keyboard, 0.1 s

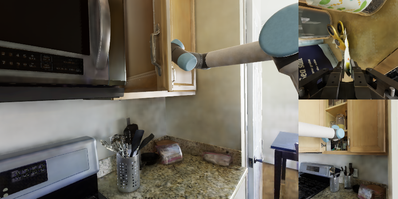R -65 -54 802, -76 64 8, 64 77 -6, 11. Camera 497, 0 4 100, 100 3 0

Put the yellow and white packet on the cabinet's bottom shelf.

> x11
